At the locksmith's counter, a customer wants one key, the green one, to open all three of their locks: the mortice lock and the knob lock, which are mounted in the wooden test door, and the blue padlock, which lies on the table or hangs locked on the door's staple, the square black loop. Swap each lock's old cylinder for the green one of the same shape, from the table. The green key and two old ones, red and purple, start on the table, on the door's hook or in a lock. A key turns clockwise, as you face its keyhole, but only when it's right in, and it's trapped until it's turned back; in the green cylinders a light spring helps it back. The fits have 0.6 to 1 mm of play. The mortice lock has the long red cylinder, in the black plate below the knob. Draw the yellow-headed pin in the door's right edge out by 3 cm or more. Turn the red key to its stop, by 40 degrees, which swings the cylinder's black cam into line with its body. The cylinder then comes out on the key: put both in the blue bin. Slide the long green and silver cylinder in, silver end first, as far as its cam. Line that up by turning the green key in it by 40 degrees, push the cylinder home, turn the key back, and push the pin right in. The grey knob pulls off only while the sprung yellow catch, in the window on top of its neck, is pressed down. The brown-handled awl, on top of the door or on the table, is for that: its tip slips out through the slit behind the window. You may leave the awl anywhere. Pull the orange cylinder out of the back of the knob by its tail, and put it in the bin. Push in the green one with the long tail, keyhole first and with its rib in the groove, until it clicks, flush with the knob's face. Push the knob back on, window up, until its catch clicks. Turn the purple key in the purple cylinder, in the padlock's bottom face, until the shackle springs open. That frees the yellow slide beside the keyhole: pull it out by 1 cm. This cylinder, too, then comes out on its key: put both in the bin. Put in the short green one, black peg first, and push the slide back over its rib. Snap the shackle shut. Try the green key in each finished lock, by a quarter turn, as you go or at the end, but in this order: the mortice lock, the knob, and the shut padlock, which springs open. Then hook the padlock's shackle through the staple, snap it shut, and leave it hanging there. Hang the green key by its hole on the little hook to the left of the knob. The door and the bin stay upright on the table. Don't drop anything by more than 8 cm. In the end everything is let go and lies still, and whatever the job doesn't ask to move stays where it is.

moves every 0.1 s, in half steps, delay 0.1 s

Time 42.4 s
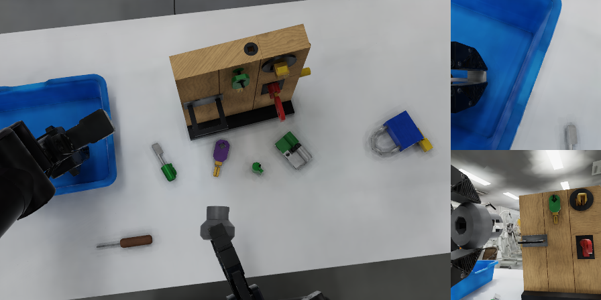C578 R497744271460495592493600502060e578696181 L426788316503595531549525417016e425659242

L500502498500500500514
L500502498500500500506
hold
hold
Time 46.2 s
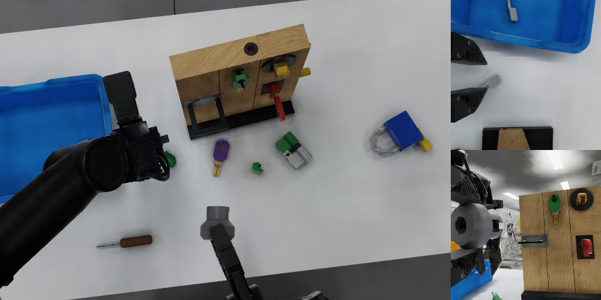C578 R497744271460495592493600502060e578696181 L461776315488596525595504531031e429666240

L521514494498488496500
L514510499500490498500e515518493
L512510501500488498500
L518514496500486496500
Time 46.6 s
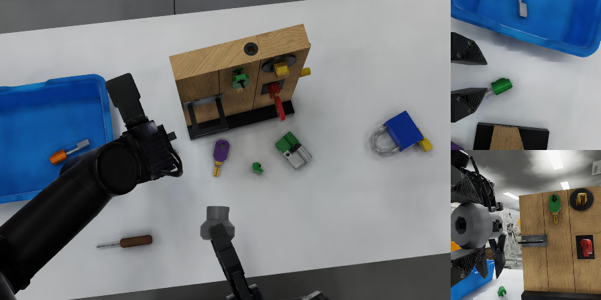C578 R497744271460495592493600502060e578696181 L464778315487596524591502541031e432670239

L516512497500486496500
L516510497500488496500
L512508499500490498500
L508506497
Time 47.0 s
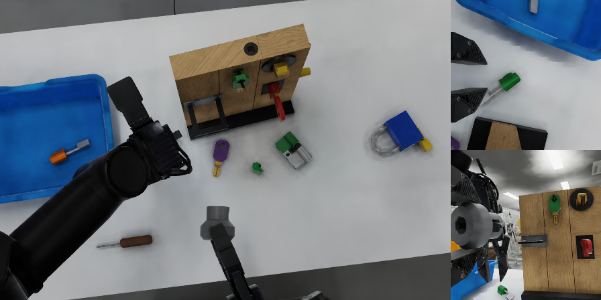C578 R497744271460495592493600502060e578696181 L466780314487596524587500549031e435672238

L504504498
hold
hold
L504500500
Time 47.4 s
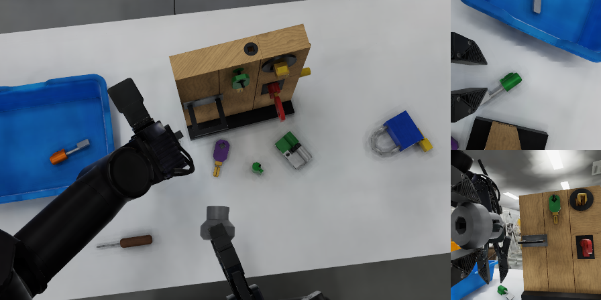C578 R497744271460495592493600502060e578696181 L467781314487596523586500550031e436673238

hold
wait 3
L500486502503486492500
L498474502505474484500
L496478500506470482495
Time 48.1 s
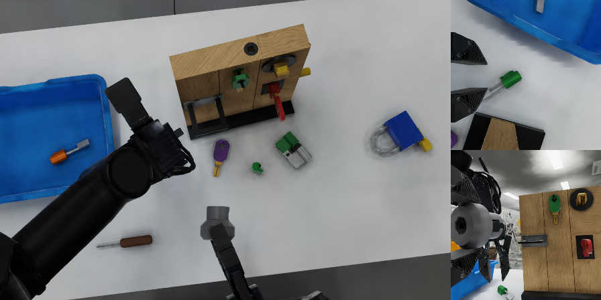C578 R497744271460495592493600502060e578696181 L468779315489596524583495556031e435673237

L500488498506468482495
L514504497504468482500
L522518496502470482500
L526524496502474482500
